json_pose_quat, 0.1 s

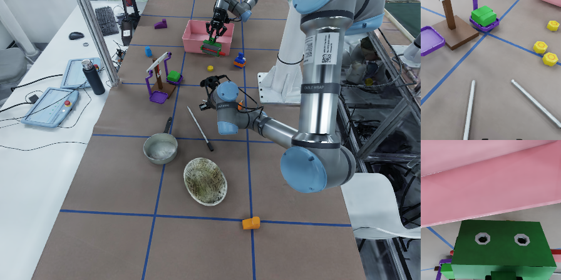R 410 -249 155, 26 66 -70, -93 38 1, 29. L 407 292 140, 26 -53 -81, -87 -49 4, 32. Camera 366 1136 1015, 2 -59 -81, -100 -4 0
{"right": {"position": [0.410, -0.249, 0.155], "rotation": [0.317, -0.511, 0.767, 0.221], "gripper": 0.029}, "left": {"position": [0.407, 0.292, 0.140], "rotation": [0.173, 0.825, -0.473, 0.256], "gripper": 0.032}}

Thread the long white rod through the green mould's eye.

{"right": {"position": [0.427, -0.265, 0.134], "rotation": [0.256, -0.572, 0.751, 0.207], "gripper": 0.000}, "left": {"position": [0.394, 0.391, 0.107], "rotation": [0.163, 0.820, -0.488, 0.252]}}
